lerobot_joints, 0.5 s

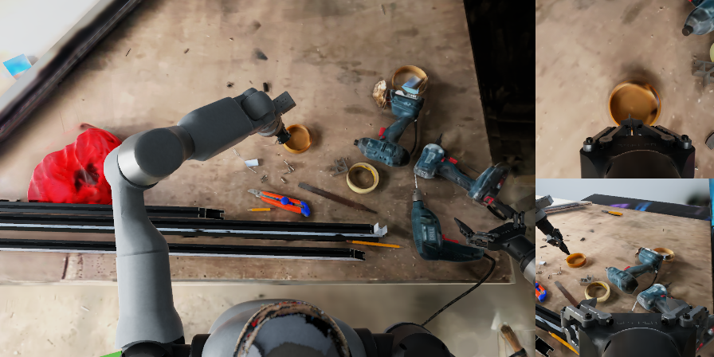R joints -143 48 111 120 55 -30 -48, 303 -472 267, 77 30 -56, 36 -93 0, 102. L joints 148 82 -73 -65 -105 32 15, 607 -62 50, 20 -33 -92, -88 -48 -1, 4. Camera 54 29 1257, 33 -2 -94, -4 -100 1
{"right_j1.pos": -142.8, "right_j2.pos": 47.8, "right_j3.pos": 110.8, "right_j4.pos": 120.3, "right_j5.pos": 55.2, "right_j6.pos": -30.1, "right_j7.pos": -48.2, "right_grip.pos": 100, "left_j1.pos": 147.7, "left_j2.pos": 82.3, "left_j3.pos": -73.0, "left_j4.pos": -64.9, "left_j5.pos": -105.4, "left_j6.pos": 32.1, "left_j7.pos": 15.4, "left_grip.pos": 4}

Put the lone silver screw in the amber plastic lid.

{"right_j1.pos": -142.8, "right_j2.pos": 47.8, "right_j3.pos": 110.8, "right_j4.pos": 120.3, "right_j5.pos": 55.2, "right_j6.pos": -30.1, "right_j7.pos": -48.2, "right_grip.pos": 100, "left_j1.pos": 150.4, "left_j2.pos": 84.7, "left_j3.pos": -76.0, "left_j4.pos": -59.0, "left_j5.pos": -104.9, "left_j6.pos": 34.2, "left_j7.pos": 16.8, "left_grip.pos": 0}
